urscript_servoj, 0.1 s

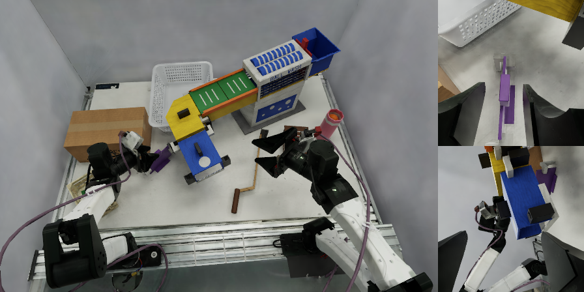R joints 17 40 34 -11 -23 84, 234 -131 253, 74 62 -26, -20 -17 -96, 82. L joints 8 71 27 20 50 18, 330 228 127, 70 -67 -26, -69 -72 0, 42. Camera -141 10 932, 51 -3 -86, -7 -100 -1
servoj([0.2896, 0.6936, 0.5896, -0.1853, -0.4029, 1.4624]) # right
rq_move(3) # right
servoj([0.1356, 1.2441, 0.4760, 0.3508, 0.8663, 0.3227]) # left
rq_move(125) # left

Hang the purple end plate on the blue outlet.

rq_move(0) # right
servoj([0.1243, 1.2699, 0.4705, 0.3863, 0.8592, 0.3237]) # left
rq_move(124) # left
